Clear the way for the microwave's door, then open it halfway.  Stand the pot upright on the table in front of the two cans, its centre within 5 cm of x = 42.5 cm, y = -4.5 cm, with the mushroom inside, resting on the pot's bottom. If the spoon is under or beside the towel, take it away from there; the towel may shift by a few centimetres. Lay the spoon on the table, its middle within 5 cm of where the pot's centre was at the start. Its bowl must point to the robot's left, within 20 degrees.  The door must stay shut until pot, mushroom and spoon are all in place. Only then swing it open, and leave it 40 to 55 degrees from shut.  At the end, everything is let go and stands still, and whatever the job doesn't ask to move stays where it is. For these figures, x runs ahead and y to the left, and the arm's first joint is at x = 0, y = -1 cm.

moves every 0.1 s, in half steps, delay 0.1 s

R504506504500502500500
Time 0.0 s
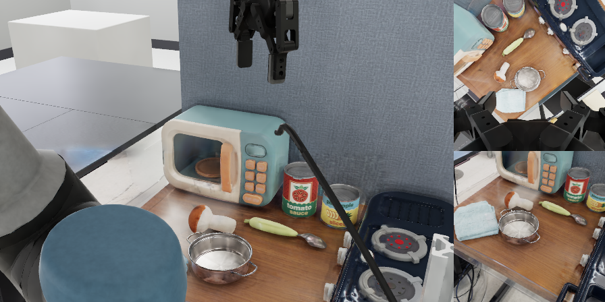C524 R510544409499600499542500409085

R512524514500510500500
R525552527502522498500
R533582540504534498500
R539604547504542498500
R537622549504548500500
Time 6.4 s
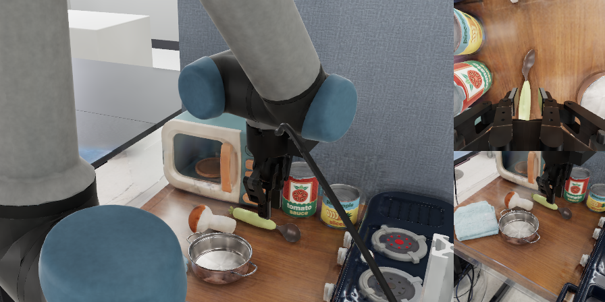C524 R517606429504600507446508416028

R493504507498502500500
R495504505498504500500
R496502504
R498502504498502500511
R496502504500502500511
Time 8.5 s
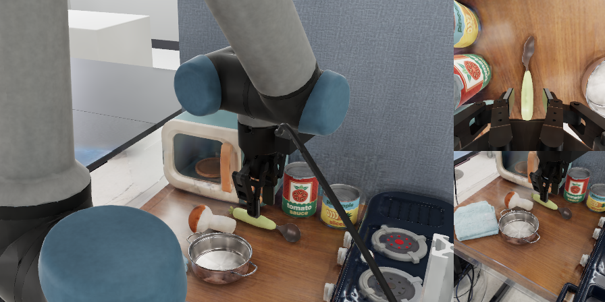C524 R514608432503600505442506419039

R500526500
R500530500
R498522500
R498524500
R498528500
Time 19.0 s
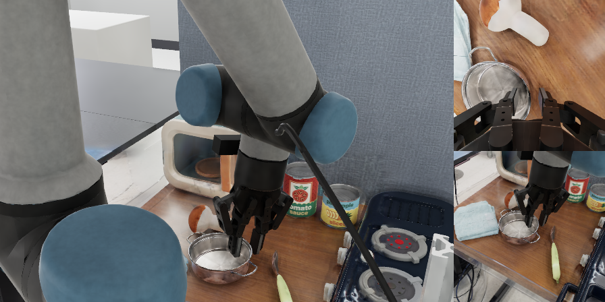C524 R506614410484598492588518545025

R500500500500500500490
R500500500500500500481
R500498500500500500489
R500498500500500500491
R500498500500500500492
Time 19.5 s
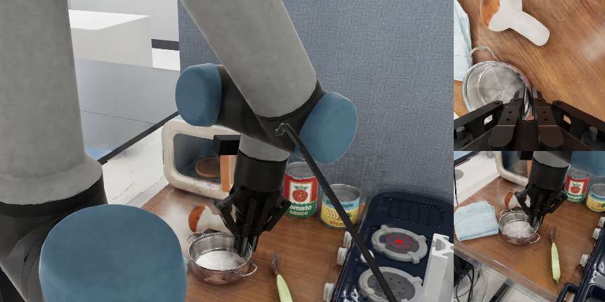C524 R506614410484598492588518545008

R500480500500500500492
R500462500500500500492
R507438505
R515428508
R534426518
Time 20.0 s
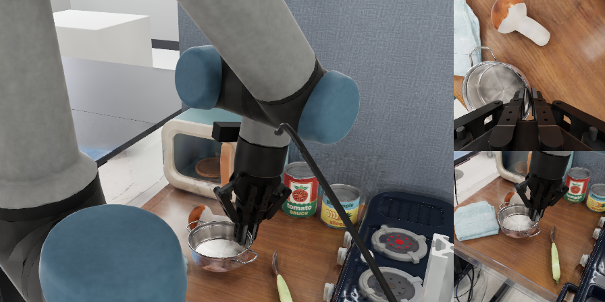C524 R507606410484598492588518545008

R548434524
R536462518
R515484506
hold
hold
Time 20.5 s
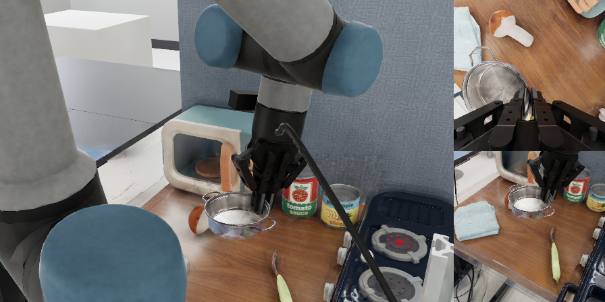C524 R513596413484598492588518545008

hold
R528510515500512500492
R591538551500540500492
R646570578500564500492
R637574569500560500492
R575544533500532500492
R521512509500510500492
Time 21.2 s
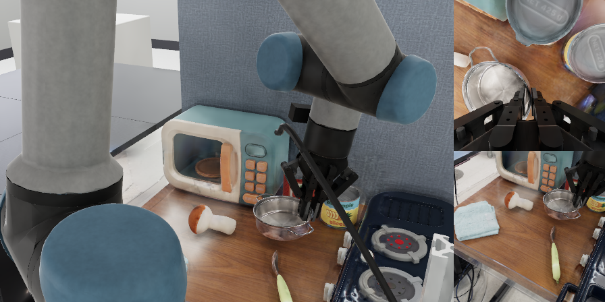C524 R534607424483598497597518515008

hold
hold
hold
R500508500
R500514500
R500526500
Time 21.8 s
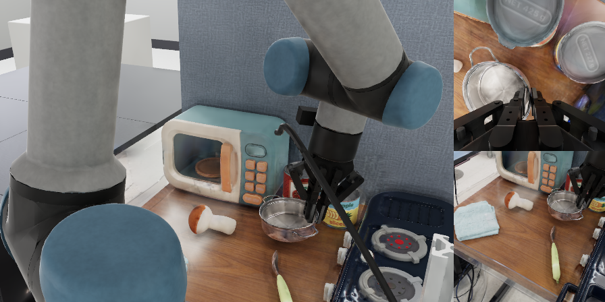C524 R536608425483598498598518512008

R500530500
R498528500
R498518500
R498508500500500500518
R498506500500500500518
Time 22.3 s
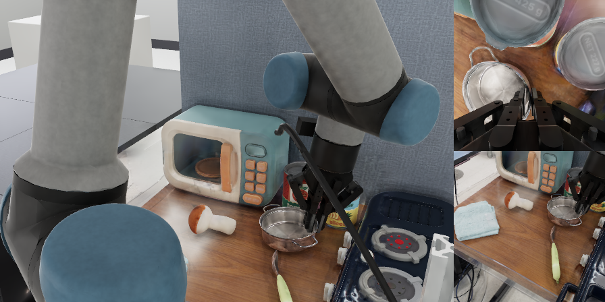C524 R536613425483599498598517512008

R498504498500500502523
R498502498500500502512
R498498498500500502505
R498496500
R502476500
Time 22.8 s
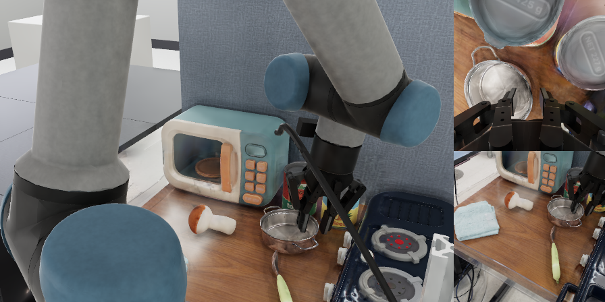C524 R536613425482598498598518512031

R508454501
R507430489500500498512
R503422476500500498512
R501446478500500498510
R501476490
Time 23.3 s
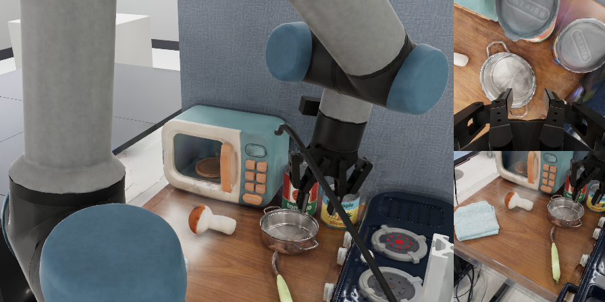C524 R536600422483598498598517512043

hold
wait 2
R496498481
R483498438503500492500
R462502383504502486500
R438514346505502478500
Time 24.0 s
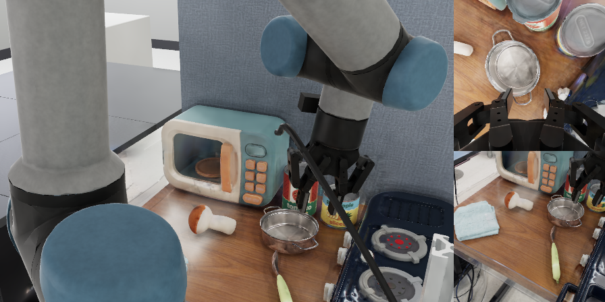C524 R534600415485599499598515512043

R424528344503504478500
R425538370500502480500
R448532415500502486500
R474518463499500494500
R493504491
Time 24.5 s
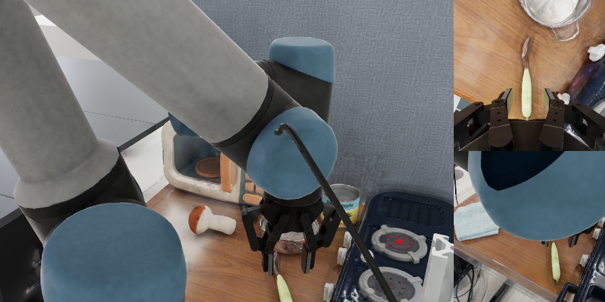C524 R520606387499600500599501511043

hold
hold
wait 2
R500508500
R500514500
R498522500
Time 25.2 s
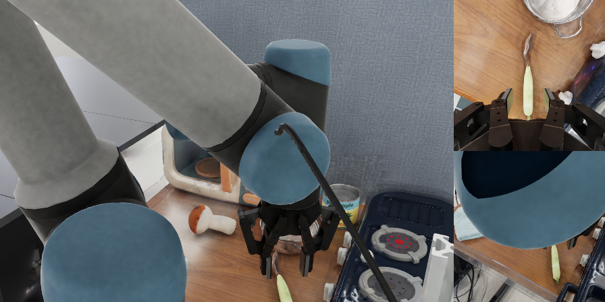C524 R520606386500600500599500511043

R498526500
R498530500
R498530500
R496530500
R496530500
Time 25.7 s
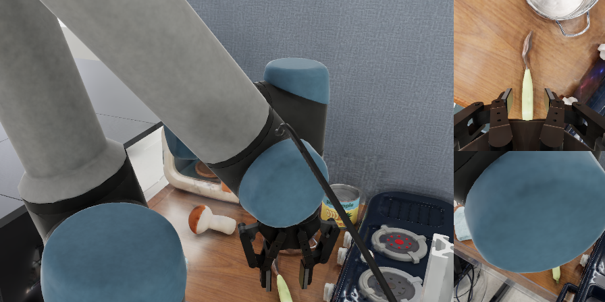C524 R520613386500600500599500511043

R498520500
R498512500
R498506500
R498506500500500500490
R498504500500500500490
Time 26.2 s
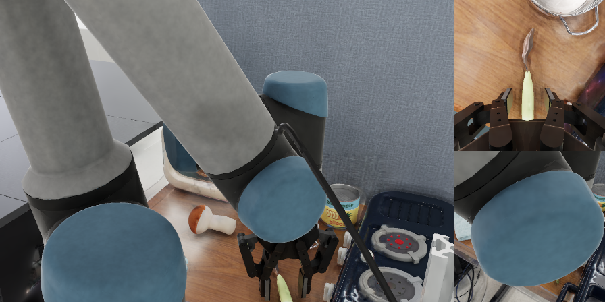C524 R520616386500600500599500511042

R498502500500500500481
R498500500500500500489
R498500500500500500479
R498498500500500500488
R500498500500500500480
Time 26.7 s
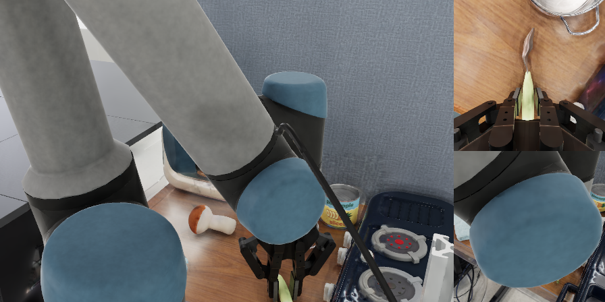C524 R520616386500600500599500511017

R500498500500500500487
R500484500500500500487
R500468500500500500487
R495448511
R489440523
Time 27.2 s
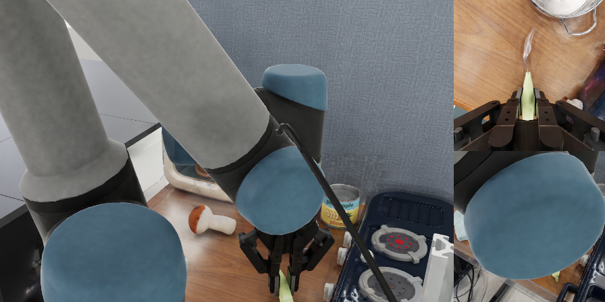C524 R519612386499600500599501511014

R492458519
R499482508
hold
hold
hold
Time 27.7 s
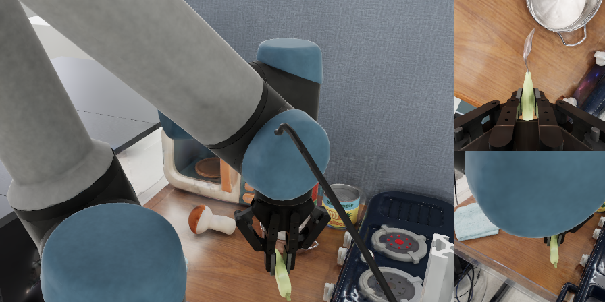C524 R518606389500600500599500511014

R497500508500490500490
R494502513500482500490
R489504521500468500490
R487506525500462500490
R485506528500456500490
R485508528500456500490
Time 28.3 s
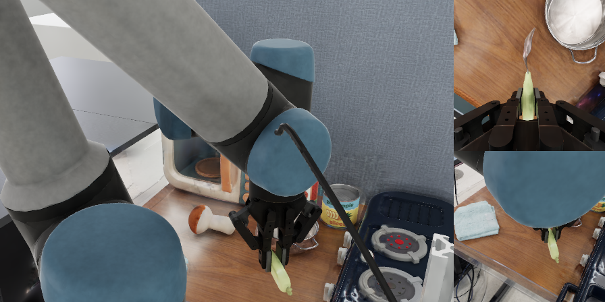C524 R516607393499600500595501530014

R485506526502456500490
R485508528502456500490
R485506528500458500490
R484508530500456500490
R485506528500456500490
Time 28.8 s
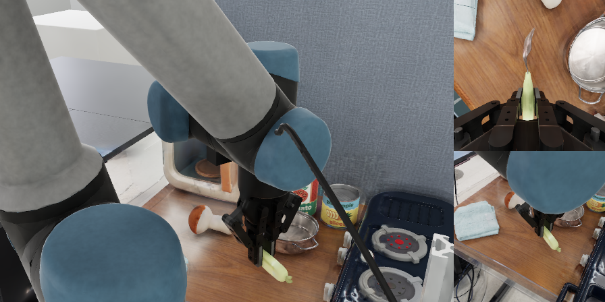C524 R512609399499600500580501561014

R485508528500456500490
R485506528500458498490
R485508528500458500490
R487508523502460500490
R492508517500464500490
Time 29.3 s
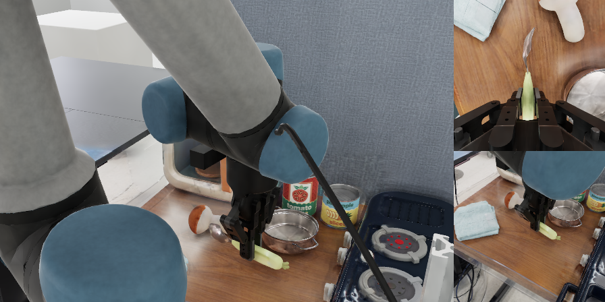C524 R508611405500600500555501584014

R494516513500478500490
R495524511500490500490
R495524507
R498516502
R498508500500500500514
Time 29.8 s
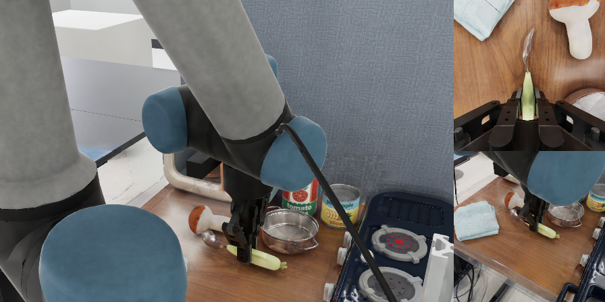C524 R507615407500600500543500590014

R498504500500500500512
R498500500500500500521
R498500500500500500511
R497494494500500500507
R493488487
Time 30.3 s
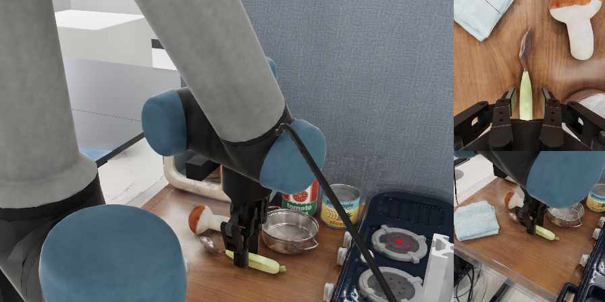C524 R507615407500600500544500590034

R490488481
R489492477
R489494475
R489494475
R490490483
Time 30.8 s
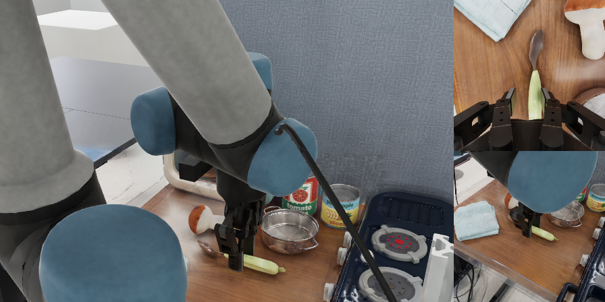C524 R505613403500600500543500590034

R493488487
R496472496
R500458498
R499444510500500500512
R498442520500500500512
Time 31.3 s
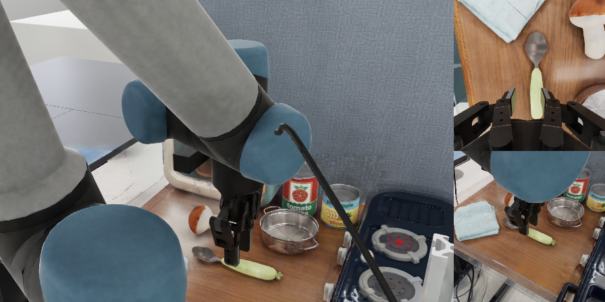C524 R503608401500600500544500590035

R498462518500500500510
R499482508
hold
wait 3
R498494532500488500500
R486492603500462500500
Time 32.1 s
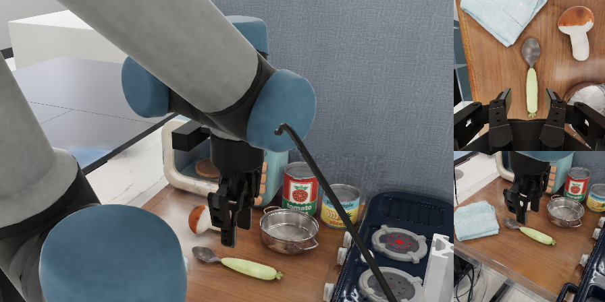C524 R503602403500600500543500590046

R462498669500440500500
R451508661500444500500
R468508587500470500500
R489504523500492500500
hold
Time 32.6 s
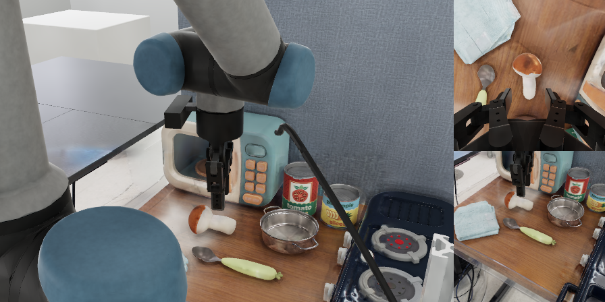C524 R496602429500600500513500599046

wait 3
R500508500500498500500
R500514500
R500524500500494500500
R500528500500494500500
R500532500500492500500
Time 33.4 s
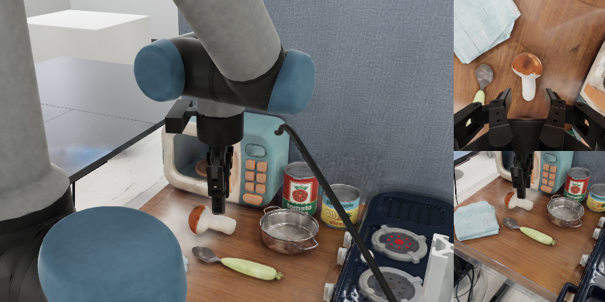C524 R497604429500600500511500599046

R500532500
R498534500
R498534498
R498534498
R500532498
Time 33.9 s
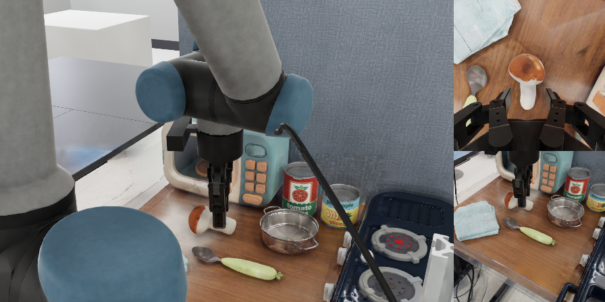C524 R496612429500600500508500600046

R500520500500500502488
R500508500500500502488
R498500500500500500478
R500500500500500500488
R500500500500500500478
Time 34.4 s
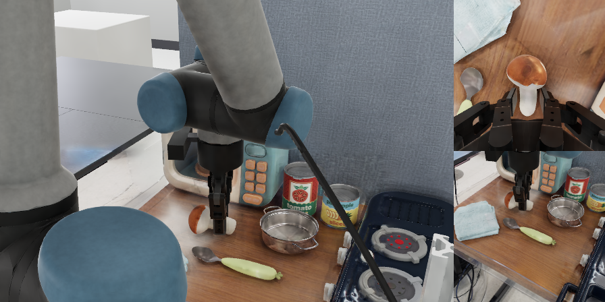C524 R496614429500600500508500600027

R500498500500500500488
R500498500500500500480
R500498500500500500483
R500480500500500500484
R500460500500500500484
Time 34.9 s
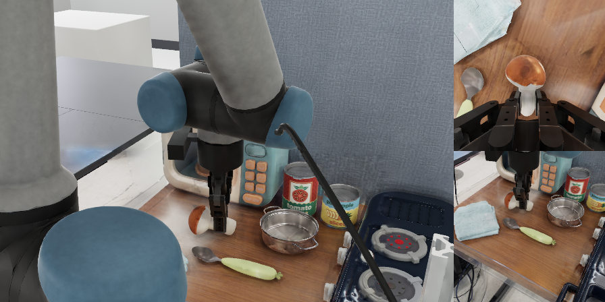C524 R496614429499600500508500600016

R510436497
R521426494
R519448496
R508476499
hold
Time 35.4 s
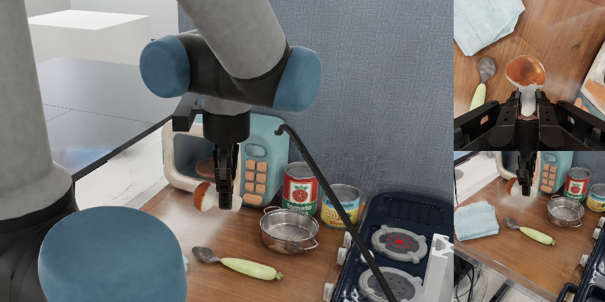C524 R499602428499600500508500600016

hold
R539500495497514492490
R621500478491548473490
R692496458487578456490
R679494453489574458490
R596496471493540477490
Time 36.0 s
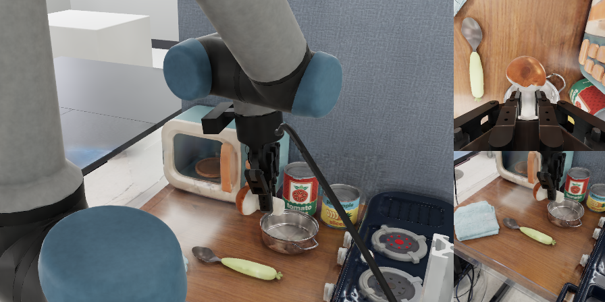C524 R521602424516598492538501592016

R527500491497512494490
hold
hold
hold
R502508500
R502514500
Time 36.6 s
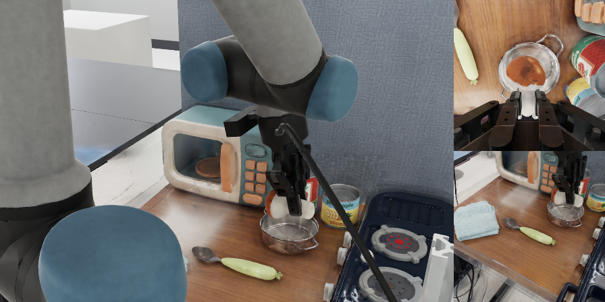C524 R529601422521597488548500587016

R502522500
R502528498
R500532498
R500532496
R498532498
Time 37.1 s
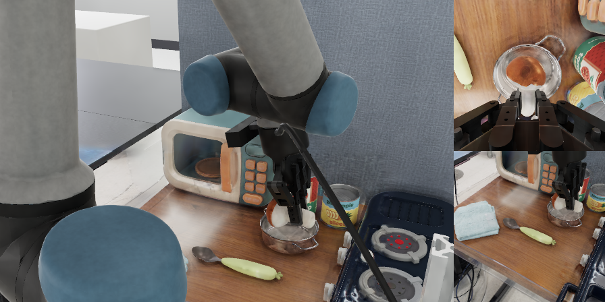C524 R529607422521597488549500587016

R500532498
R498524498
R498516498
R498508498500500500514
R498504498500500500510
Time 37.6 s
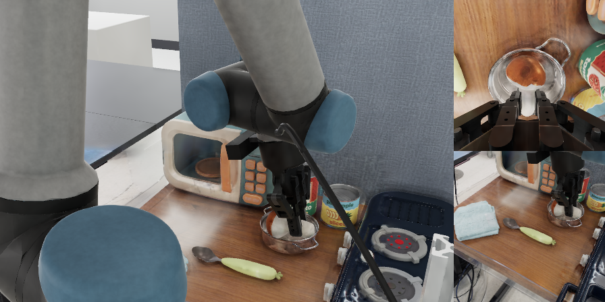C524 R529612422521597488549500587016

R498502498500500500520
R498500498500500500511
R498498498500500500508
R498496498
R498476500
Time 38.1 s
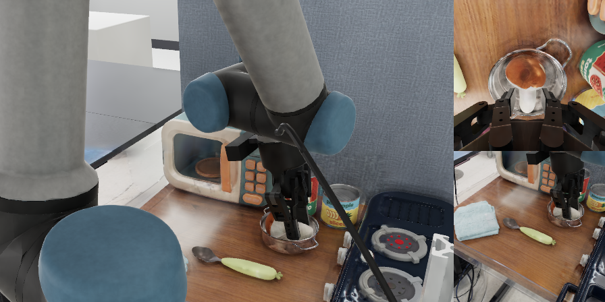C524 R529612422521597488549500587036

R500456500
R491430509500500500509
R484418518500500500509
R486442516500500500508
R495472507
